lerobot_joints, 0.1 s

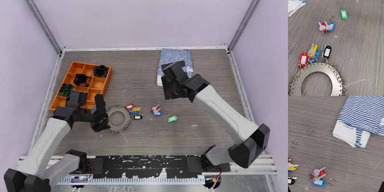R joints 37 80 81 -56 15 20, 274 -134 210, 59 12 -80, 21 -98 1, 43. L joints -15 56 46 -52 40 49, 177 173 132, 18 -71 -68, -96 -26 2, 53. Camera -147 -22 946, 49 2 -87, -1 -100 -3
{"right_j1.pos": 37.3, "right_j2.pos": 80.4, "right_j3.pos": 80.7, "right_j4.pos": -56.1, "right_j5.pos": 15.3, "right_j6.pos": 20.1, "right_grip.pos": 58, "left_j1.pos": -14.6, "left_j2.pos": 56.4, "left_j3.pos": 46.1, "left_j4.pos": -52.2, "left_j5.pos": 40.0, "left_j6.pos": 49.3, "left_grip.pos": 71}

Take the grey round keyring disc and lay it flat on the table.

{"right_j1.pos": 37.3, "right_j2.pos": 80.4, "right_j3.pos": 80.7, "right_j4.pos": -56.1, "right_j5.pos": 15.3, "right_j6.pos": 20.1, "right_grip.pos": 60, "left_j1.pos": -14.3, "left_j2.pos": 56.7, "left_j3.pos": 46.5, "left_j4.pos": -51.9, "left_j5.pos": 40.4, "left_j6.pos": 49.7, "left_grip.pos": 70}
